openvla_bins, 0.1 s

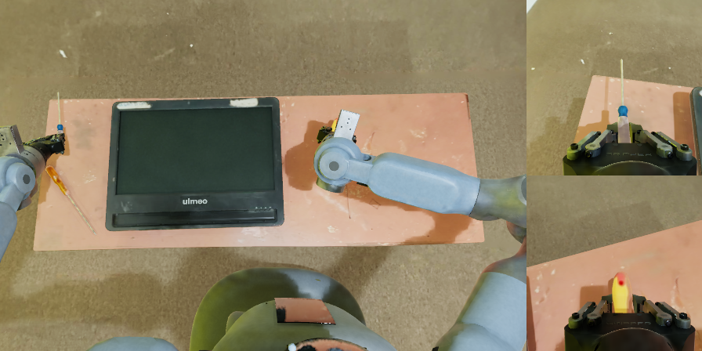R 192 -117 1076, 15 -30 94, 96 28 -7, 28. L -528 -104 1053, -10 -39 92, 99 -16 3, 16. Camera 1095, 0 -23 -97

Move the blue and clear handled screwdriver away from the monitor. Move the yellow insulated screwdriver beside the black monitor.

121 130 138 129 127 127 0 124 131 140 128 127 127 0
